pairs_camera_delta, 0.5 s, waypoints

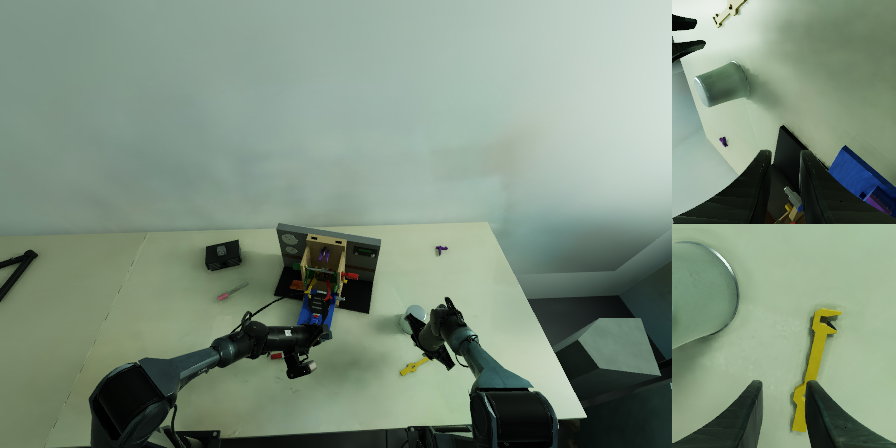R 247 353 845, -2 60 80, 58 66 -48, 26. L -31 308 809, 71 22 67, -68 47 57, 19. Camera 936, 1 -66 -75

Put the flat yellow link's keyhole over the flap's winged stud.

R: position x=+12 y=+19 z=-4 rotation rx=-4.2 ry=+5.4 rz=+6.0 | L: position x=+0 y=+0 z=+0 rotation rx=+0.1 ry=+0.0 rz=+0.1 grip=-1
